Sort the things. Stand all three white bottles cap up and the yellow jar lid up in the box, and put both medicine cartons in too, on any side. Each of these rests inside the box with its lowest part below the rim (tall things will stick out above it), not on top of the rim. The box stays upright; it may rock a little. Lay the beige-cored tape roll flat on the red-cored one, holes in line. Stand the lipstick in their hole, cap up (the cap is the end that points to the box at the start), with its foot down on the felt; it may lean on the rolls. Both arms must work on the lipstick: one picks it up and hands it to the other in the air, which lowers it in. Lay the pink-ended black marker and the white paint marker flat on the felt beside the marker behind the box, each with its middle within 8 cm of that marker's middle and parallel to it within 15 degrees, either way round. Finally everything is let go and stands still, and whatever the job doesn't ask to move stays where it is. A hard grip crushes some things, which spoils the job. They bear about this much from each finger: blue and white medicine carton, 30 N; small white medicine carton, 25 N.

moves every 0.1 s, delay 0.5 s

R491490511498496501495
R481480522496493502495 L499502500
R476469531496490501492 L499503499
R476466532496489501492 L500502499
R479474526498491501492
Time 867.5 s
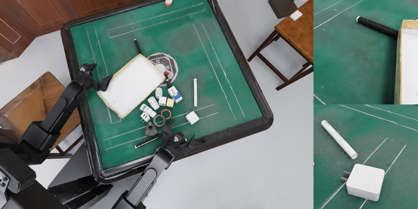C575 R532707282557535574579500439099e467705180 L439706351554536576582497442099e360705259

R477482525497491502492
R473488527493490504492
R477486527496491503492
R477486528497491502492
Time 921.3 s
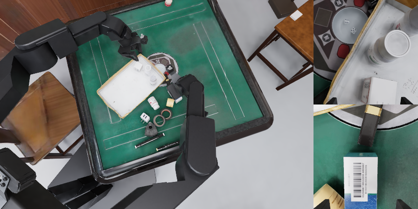C575 R523712327485596522583501556050e531632249 L481700365545587480472492404050e397636341

hold
R498510502
R496521504
R493526504
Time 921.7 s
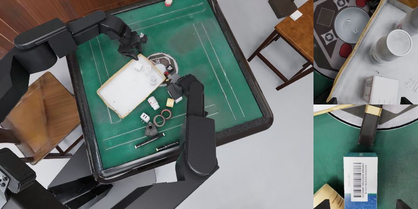C575 R523712327485596522583501556050e530632249 L480700365545587480473493404050e396636341

R493526502
R498520502
R501518502
R501515501
R500513500
R500509499
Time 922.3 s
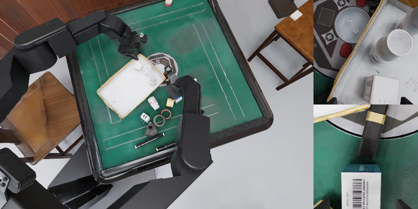C575 R521719330484596522583500556050e527635252 L480700365545587480473493404050e396636342

R501506499
R501504499499500499495
R499503499499500499495
R498502499499499500492
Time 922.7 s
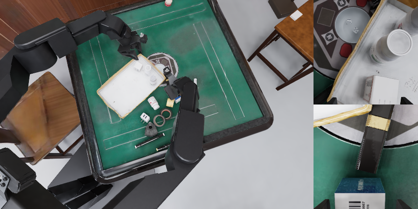C575 R520725331485596522583500556050e523638256 L480700365545587480473493404050e396636342

R498502499500499500492
R499502499500500500492
R498501498499499500492
R498501499500500500492
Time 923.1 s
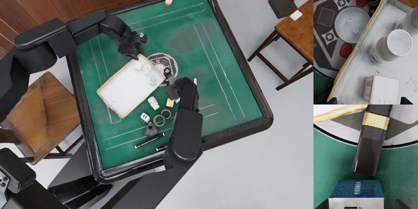C575 R521726331485596522583500555046e522639257 L480700365545587480473493404050e396636342

R499501500500500500492
R500501499500500500493
R500501499500500500494
R499501499500500500506
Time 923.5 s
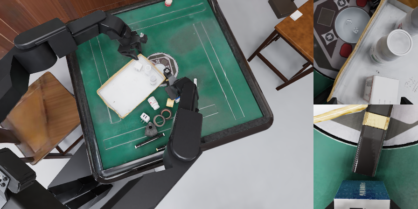C575 R521727331485596522583500555035e521639257 L480700365545587480473493404050e396636342

R500501498
R506492500
R510483502501500500500
R517474504
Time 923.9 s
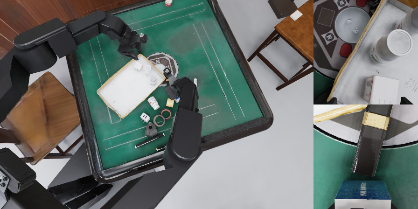C575 R521727331486597522583500555032e521639257 L480700365545587480473493404050e396636342

R519465506
R516472507503502500500
R508483507503502501500
R503491505
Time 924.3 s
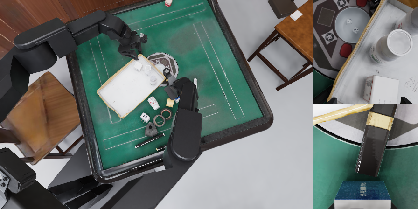C575 R521727331486597521583500556033e522639257 L480700365545587480473493404050e396636342

R502493504
R503493505
R503493504
R503494503
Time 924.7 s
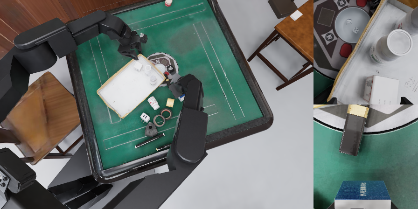C575 R525720331487597521583499556033e524635256 L480700365545587480473493404050e396636342

R502497502
R503498501
R503498501
R502498500
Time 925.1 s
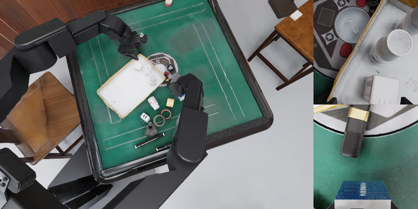C575 R525719331486597521583499556033e524635256 L480700365545587480473493404050e396636342

R502498500
R502498500
R502498500
hold
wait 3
